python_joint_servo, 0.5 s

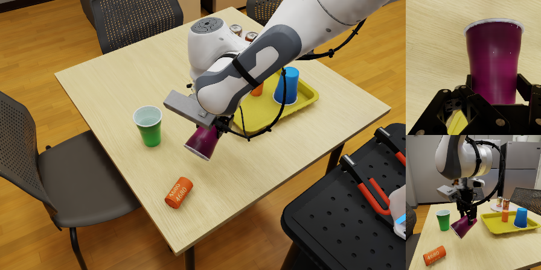R joints 59 26 -30 -123 17 144 88, 503 270 125, 2 -3 -100, 95 30 1, 67. Camera 2 669 836, 53 -40 -75, -61 -79 -1
arm.servo_j([1.027, 0.462, -0.519, -2.140, 0.293, 2.521, 1.534])
arm.gripper.move(0.067)

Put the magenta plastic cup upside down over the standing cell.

arm.servo_j([1.054, 0.406, -0.542, -2.187, 0.282, 2.503, 1.563])
